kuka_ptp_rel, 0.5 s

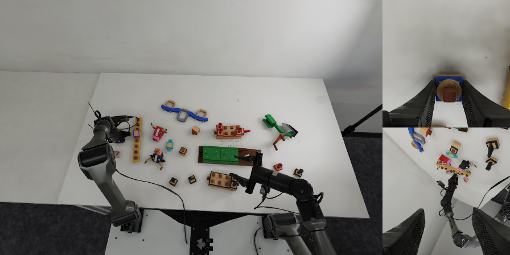R joints 8 42 -34 60 54 74, 169 -113 259, 45 77 -44, -85 23 -47, 60. L joints 21 115 -72 -4 45 15, 371 433 14, 13 3 -99, 16 -99 -1, 30. Camera -81 34 996, 48 3 -88, 4 -100 -1

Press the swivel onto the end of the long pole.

R: GRIP(60.0)
L: PTP_REL {A1 -1.13, A2 -5.86, A3 0.31, A4 0.87, A5 5.40, A6 -1.82}
L: GRIP(0.0)
